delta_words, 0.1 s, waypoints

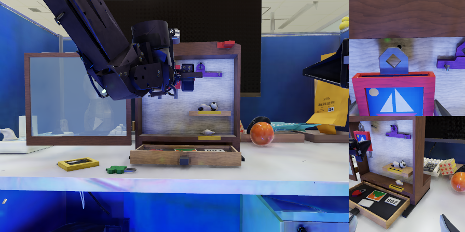R 244 -55 366, -47 -1 88, 88 0 47, 75. L -17 -79 567, 8 -13 99, 100 0 -8, 65. Camera 124, 0 3 100, 100 0 0

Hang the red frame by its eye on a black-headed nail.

R right 0 ccw 1 open 1 L up 1 away 6 ccw 1 close 40
